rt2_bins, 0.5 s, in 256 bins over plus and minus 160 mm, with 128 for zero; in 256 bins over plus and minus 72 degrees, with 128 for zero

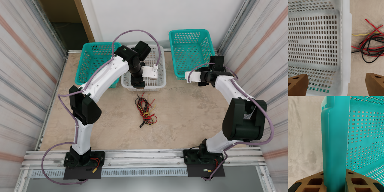R 424 -313 131, 63 16 -76, 76 3 65, 11. L 366 8 188, 24 -20 -95, -97 3 -25, 65. Camera -114 -1 851, 49 0 -87, -2 -100 -1

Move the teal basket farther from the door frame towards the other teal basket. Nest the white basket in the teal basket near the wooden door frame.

0 128 128 128 128 128 128 255 144 116 102 127 96 134 75
